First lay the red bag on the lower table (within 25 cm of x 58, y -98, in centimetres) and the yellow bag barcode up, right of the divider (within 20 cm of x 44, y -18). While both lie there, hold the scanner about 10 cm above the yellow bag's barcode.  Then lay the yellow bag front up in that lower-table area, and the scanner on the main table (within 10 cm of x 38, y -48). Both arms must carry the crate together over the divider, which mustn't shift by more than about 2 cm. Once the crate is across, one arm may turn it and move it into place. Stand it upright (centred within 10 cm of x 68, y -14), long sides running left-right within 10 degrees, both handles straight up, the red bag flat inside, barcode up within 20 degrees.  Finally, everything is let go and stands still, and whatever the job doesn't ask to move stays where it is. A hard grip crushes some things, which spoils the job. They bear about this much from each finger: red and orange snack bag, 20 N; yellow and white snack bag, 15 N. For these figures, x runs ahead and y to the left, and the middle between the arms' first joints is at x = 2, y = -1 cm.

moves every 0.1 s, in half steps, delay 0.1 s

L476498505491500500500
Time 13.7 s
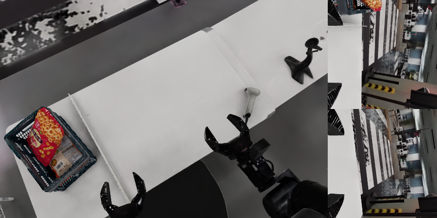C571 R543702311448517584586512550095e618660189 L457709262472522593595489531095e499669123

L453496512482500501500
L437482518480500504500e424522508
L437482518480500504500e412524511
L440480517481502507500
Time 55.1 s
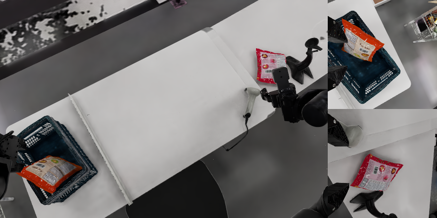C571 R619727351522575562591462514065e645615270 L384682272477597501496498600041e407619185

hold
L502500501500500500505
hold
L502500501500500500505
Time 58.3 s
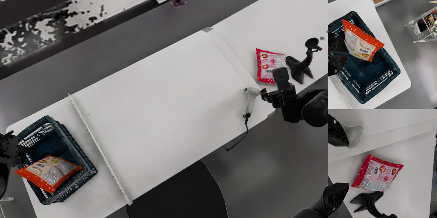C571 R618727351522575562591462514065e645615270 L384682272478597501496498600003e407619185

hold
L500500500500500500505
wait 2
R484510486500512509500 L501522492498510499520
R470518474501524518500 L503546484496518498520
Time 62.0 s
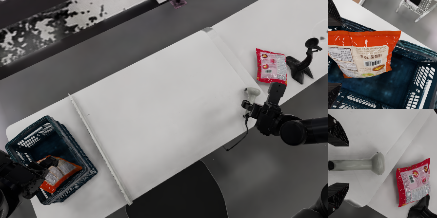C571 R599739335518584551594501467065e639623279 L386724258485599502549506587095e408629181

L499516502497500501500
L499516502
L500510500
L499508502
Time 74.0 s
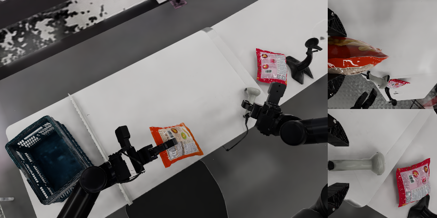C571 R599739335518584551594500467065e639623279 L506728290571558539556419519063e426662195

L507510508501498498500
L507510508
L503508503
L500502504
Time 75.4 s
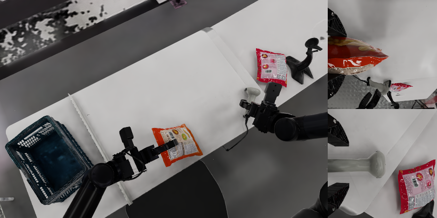C571 R601749339516584551595501469065e635627283 L507740291573556539555418516063e431666199

R514542528499500497495 L464530493499500502514
R514536524499500497495 L458526490498500504509
R509520515500500500490 L454530486497500507506
R505508504500500500490 L454534486497500507500
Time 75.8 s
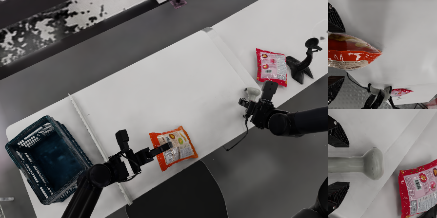C571 R603758345517584551595500469061e629632287 L501747289572558538557419516078e431665200

R504502502500500500490 L454528486497500507500
R502500501500500500490 L448522483496500509500
R502500501500502500490 L444502484498500510500e483492479
R502500501500502500490 L445490482498498510500e479490473
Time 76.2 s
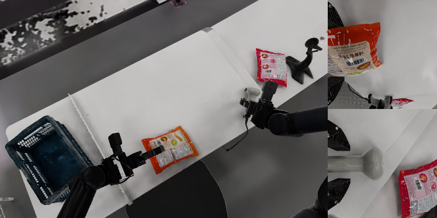C571 R603759345517584551595500469048e629633288 L491752286569563536561423518079e429664199

R501500503500500500490 L468488492
R499498502500500500490 L487478494
R499498502500500500490 L491468496
R500500500500500500490 L483468499
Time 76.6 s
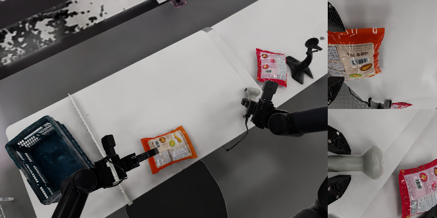C571 R604759345517584551595500468036e629633288 L486749283567565536563425519079e426662195

R500500500500500500490 L486474498
R500500500500500500490 L490478498
R500500500500500500490 L492482499
R500500500500500500495 L492484499
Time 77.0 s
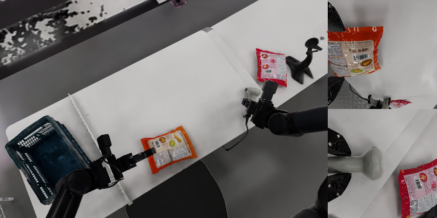C571 R604759345517584551595500468030e629633288 L483744283567565536563425519079e423660193

R500500500500500500495 L490486498
R500500500500500500495 L490486498
R500500500500500500505 L492484499
L496490500
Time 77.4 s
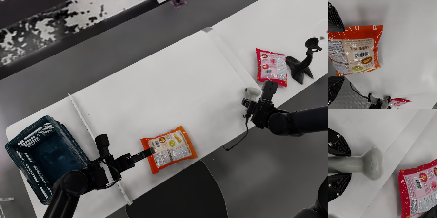C571 R604759345517584551595500468030e629633288 L482741282567565536563425519079e422659192

L497496503
hold
hold
R496468498500498500490 L483482494494486504500
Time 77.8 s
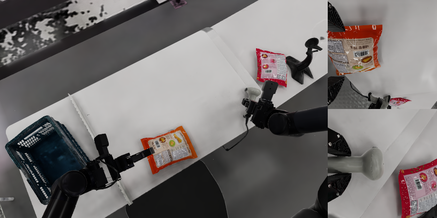C571 R604759345517584551595500468030e629632287 L482741283567565536563425519079e421658190

R495436498 L468464488488472508500
R480432495502494501490 L463456484486468507493
R464444488502488501490 L471454482486470507492
R458452481499486502490 L468456483488470508490
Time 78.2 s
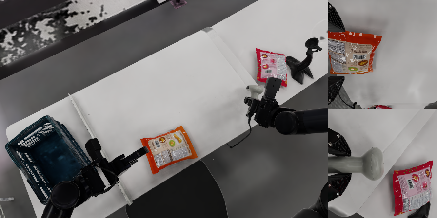C571 R603750344517584551596499471030e634627284 L476735281557571541562430536078e419656183

R462454483499488502490 L470456484488470508493
R461452485499488502490 L471456482487468510492
R462452483499486502490 L470454484487468510494
R461452485502486501490 L471454482486470507492
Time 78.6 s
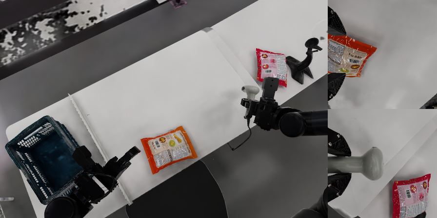C571 R594740339511585551598499481030e639622279 L467725278539580545554440559066e415651171

R462452483502486501490 L468456483488470508494
R460456482499486502490 L465460484488468508492
R461456485499486502490 L469464482486468507495e503500484
R457458483502486501490 L466468483485470509493e504506491
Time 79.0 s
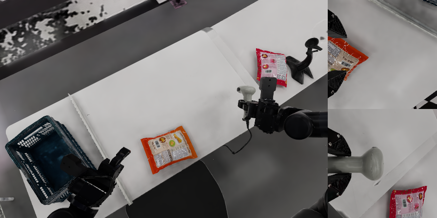C571 R587731335506586551600499491030e642619275 L459717274523587544540450577058e414648166

R458462481502486501490 L466472483488468508495
R455468478499486502490 L463474484488468508492
R456468480500486500490 L462478481486468507494
R452470481500486500490 L461480485488468508500
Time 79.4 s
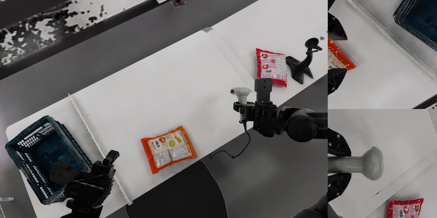C571 R580725331501586551600499500030e643618273 L452713271509592539525460588052e415649165

R453474479499486502490 L459484484487470510500
R451478478499486502490 L458490481487470510500
R452480476500486500490 L457492483488468508500
R448484474502484501490 L458498481486468507500
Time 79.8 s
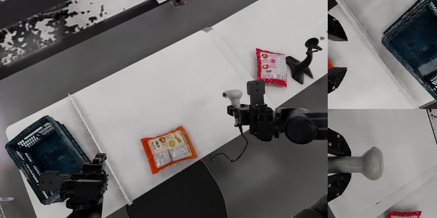C571 R570720325496586550599499511030e643618274 L441710266493596528503472596048e415650170

R446486474500484500490 L454502481485468509500e489480539
R448492470497486501490 L450506480485468509500e474446548
R444492473499486502490 L444504477484468511500
R445496471500486500490 L440506477486468511500
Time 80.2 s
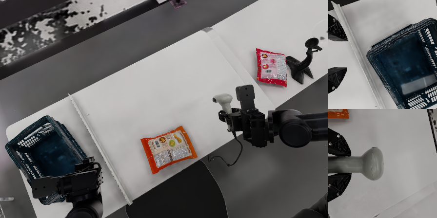C571 R560718319491587549598499521030e640619278 L432710262483597515480482596048e413646178

R444498468500484500490 L444510479486468511500
R444498468499486502490 L444510477484466511500e491446555
R447500467499486502490 L442508478484468511500
R447500467500486500490 L439506479485468513500
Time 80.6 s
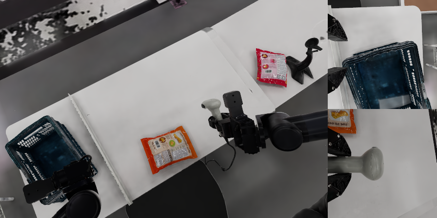C571 R549718314486587548595499531030e635623284 L421713257475597499458491590048e410636188

R448502466498486499490 L443510476484466511500
R445500467497484501490e474532519 L442508478484468511500
R447500467497486501490e476534515 L440508477486466511500
R448498470499488502490 L465504486492480507500
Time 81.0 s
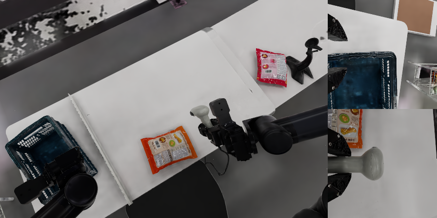C571 R540718308482587545592499540030e630627288 L411715253471594483441496581048e411631196

R448500470500486500490 L486500496497494503500
R448500470500486500490
R445498471500486500490 Le499480508
R445496471500486500490 Le499480508
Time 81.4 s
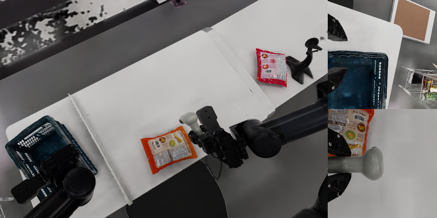C571 R528718300477588542587499549030e622633293 L407716251470593477434498575048e412629200

R445498471499486502490 L498494504
R447498472497486501490
R449498473498486499490
R445496475502486501490
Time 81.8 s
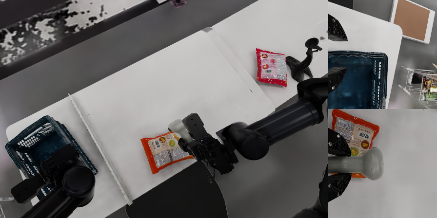C571 R518718293473588538582500558030e612638298 L406715251470592477434497575048e412628200

R444498473500486500490
R451498473499488502490
R458496481499490502490e464518506
R467498485500490500490
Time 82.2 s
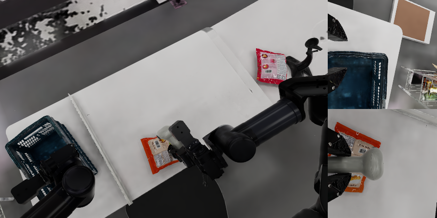C571 R508718288470589535576500565030e603642300 L406715251470592477434497575048e412627201

R480498491
R484500491
R482500492500496500490
R483498490
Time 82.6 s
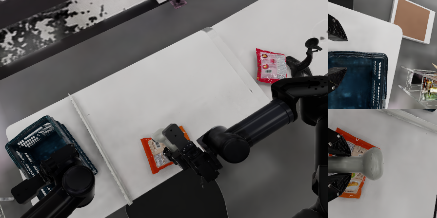C571 R503718285468589534573500568030e599644301 L406715251470592477434497575048e412627201

R485498493500496500490
R484498493
R483498494500496500490
R485498495e481490509
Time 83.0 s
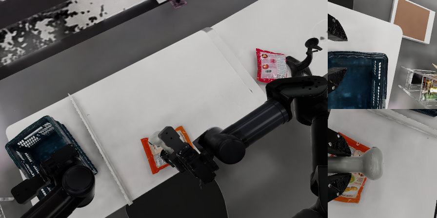C571 R501718283468589533571500570030e596644302 L406715251470592477434497575048e412627201

R489496500e487488510
R496498498
hold
hold
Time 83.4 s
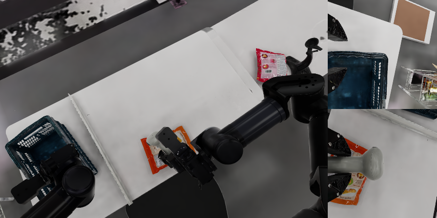C571 R499718283468589532570500571030e594643303 L406715251470592477434497575048e412627201

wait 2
L496518498500502500500
L494536495
L494548489
L492546490501500498500
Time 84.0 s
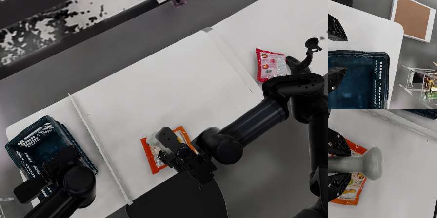C571 R499718283467589532571500571030e593643303 L406719251469592478435497576048e412629200

L494528493
L495524491
L495524496
L497526492
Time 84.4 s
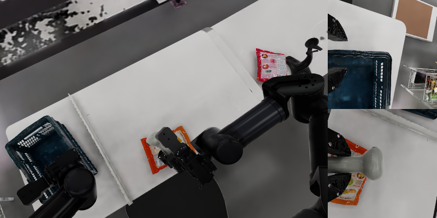C571 R499718283467589532571500571030e593643303 L405725250470593479435496576048e412634198

L497518497
L497516497500500500490
L496516498500500500490
L497516497498500499492
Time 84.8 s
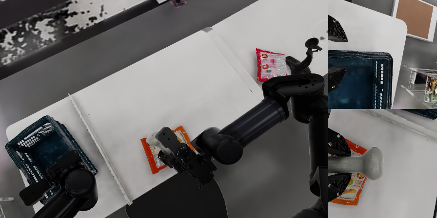C571 R499718283467589532570500571030e593643303 L404730249470593478435496576043e413637198

L497516497
L499512497
L499508497500500500462
L500504500500500500462
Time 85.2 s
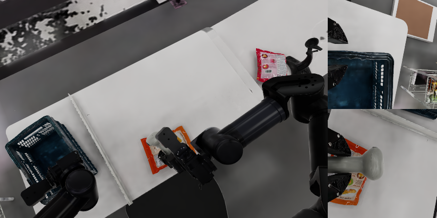C571 R499718283467589532570500571030e593643303 L404732249470593478435497576033e413638198

L500502500500500500473
L501502498500500500489
L501502498498500499488
L501502498498500499488
hold
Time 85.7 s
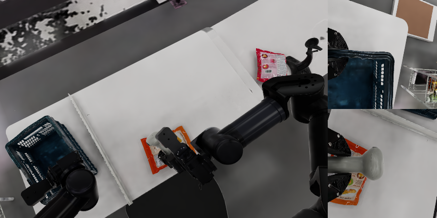C571 R499718283467589532570500571030e594643303 L403732249469593478436497576013e413638198

hold
hold
R519502515 L486502478500516500490
R537504530501500503490 L472502459500532500490
R548504539 L470502445498538499490
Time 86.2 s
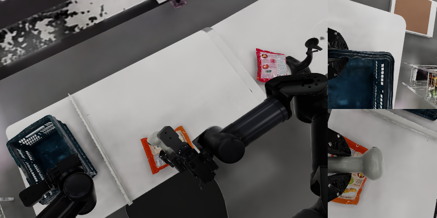C571 R501718285467589532570501571030e597642302 L401732247467593481442496581013e412637193

R552504536 L471502448498540499490
R549504537 L470502449498540499490
R548504539 L467502452498538499490
R549504537 L463502455498538499490
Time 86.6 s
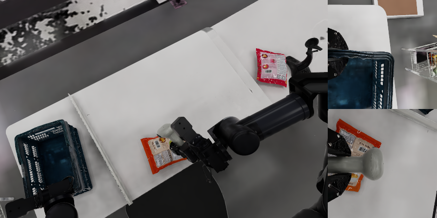C571 R511719292466588532570501571030e609636300 L394732238463592492468496595013e408631175

R548502539504500502490 L460502458498538499490
R549502537 L457502459498538499490
R552504536 L455502463498538499490e515486423
R551504538 L452502465498536499490
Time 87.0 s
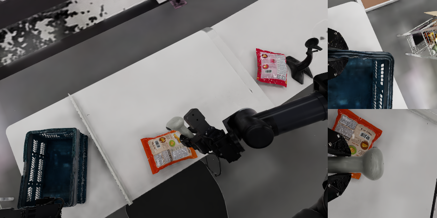C571 R520719299465588533570501571030e620631295 L385732231462593503497496600013e409625158

R550504540 L449504468500536500490
R550506540 L449502473499536502490
R550504540 L451502473497536501490
R552504541503502499490 L454502480497536501490
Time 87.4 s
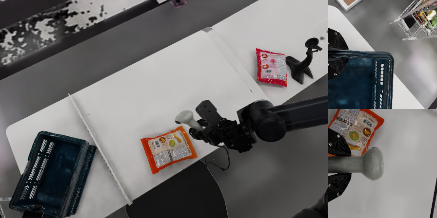C571 R529720305465588533570501572030e627626291 L377732227464592513523495597013e411623148

R551504543 L456502485497536501490
R552506541502502501490 L464502493498536499490
R552504541 L467502496498536499490
R555504540 L473502501497538501490
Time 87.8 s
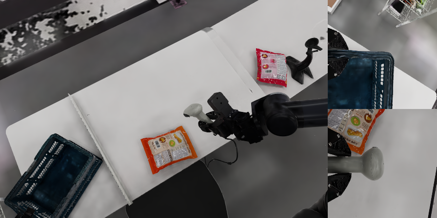C571 R538721313464587534570501571030e634622285 L369732225469592522549496587013e412622146

R552504541 L477502507497538501490
R550502544504502500490 L480502511498538499490
R551502543 L483502514500538500490
R553506539 L486502516499536502490
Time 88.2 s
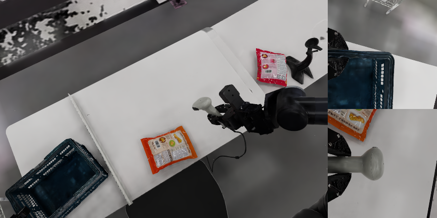C571 R549721321464586535570500571030e639618279 L364732228478592531575496566013e410622150

R553508539 L488502517497536501490
R551510538 L492502507498522499490
R549514537502502501490 L495502498
R548520535 L496502494
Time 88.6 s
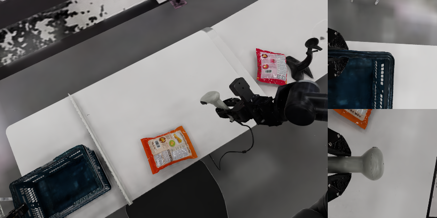C571 R558723328463586536570500571030e642616276 L363732231484592535586496550013e409622154

R550524531e501488498 L498502495
R547528528e498490504 L498502495
R547530528 L498502495
R543536526502500501490 L498502495
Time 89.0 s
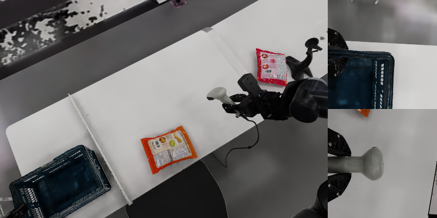C571 R565727333463586536570501571030e642615275 L363732231485592535586496550012e409622154

R540538524 L498502495
R543546517 L498502495
R538548517 L499502497
R537552516 L499502497
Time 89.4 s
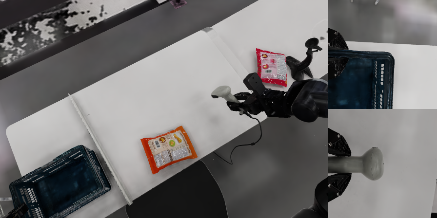C571 R573735339462585537570501571030e641617277 L363732231484592535587496550012e409622154

R537554516
R537554515501502498490
R537554515
R535552514
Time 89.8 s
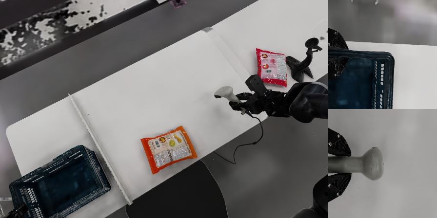C571 R578745342462584538570500571030e638622280 L363732231484592535587496550012e409622154

R534550513500500500490
R526546510
R521544503
R511534500
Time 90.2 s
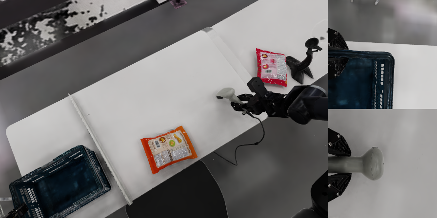C571 R583753345461584538570501571030e635627282 L363732231484592535587496550012e409622154

R507524499
R507512499500502500514
R507506499500502500514
R507502499501500498511
